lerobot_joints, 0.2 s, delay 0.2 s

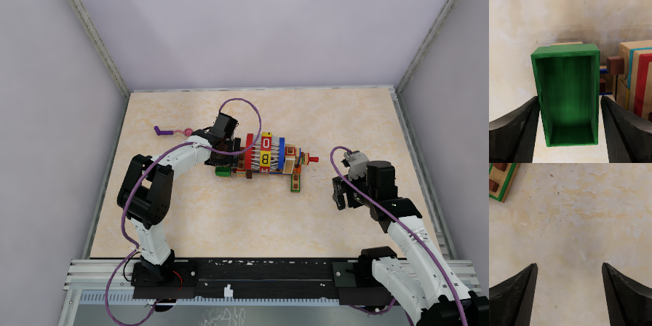R joints 8 45 29 -28 -9 -9, 229 -254 97, 66 25 -71, 35 -94 -1, 68. L joints -28 106 73 -31 -9 -17, 368 135 49, 44 -6 -90, -13 -99 0, 63. Camera -157 25 959, 50 4 -87, 1 -100 -4
{"right_j1.pos": 7.9, "right_j2.pos": 45.3, "right_j3.pos": 28.8, "right_j4.pos": -28.5, "right_j5.pos": -8.9, "right_j6.pos": -9.1, "right_grip.pos": 71, "left_j1.pos": -27.6, "left_j2.pos": 106.1, "left_j3.pos": 72.8, "left_j4.pos": -31.2, "left_j5.pos": -8.9, "left_j6.pos": -17.4, "left_grip.pos": 65}

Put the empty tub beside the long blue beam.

{"right_j1.pos": 5.5, "right_j2.pos": 54.5, "right_j3.pos": 36.8, "right_j4.pos": -35.8, "right_j5.pos": -14.1, "right_j6.pos": 13.2, "right_grip.pos": 50, "left_j1.pos": -27.7, "left_j2.pos": 102.5, "left_j3.pos": 79.2, "left_j4.pos": -41.7, "left_j5.pos": -10.5, "left_j6.pos": -19.1, "left_grip.pos": 66}
